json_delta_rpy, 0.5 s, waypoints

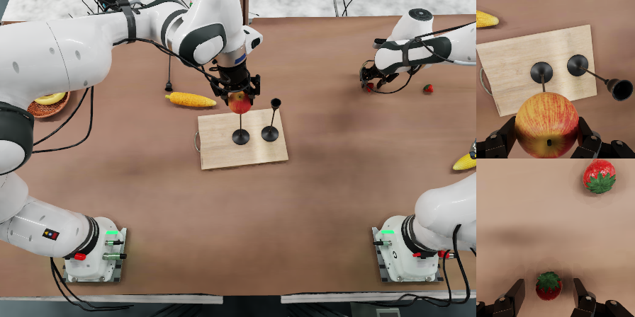R 610 -518 25, -1 1 -100, -7 -100 -1, 60. L 374 24 282, -12 -13 -98, -7 -99 14, 70. Camera -102 16 1030, 36 2 -93, 0 -100 -2

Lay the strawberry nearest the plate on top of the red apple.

{"right": {"position": {"x": 1.7, "y": 0.2, "z": -2.1}, "rotation": {"roll": -1.0, "pitch": -0.5, "yaw": -0.4}, "grip": 0.00}, "left": {"position": {"x": 2.1, "y": -1.9, "z": -1.1}, "rotation": {"roll": -0.1, "pitch": 0.0, "yaw": 0.1}, "grip": 1.00}}
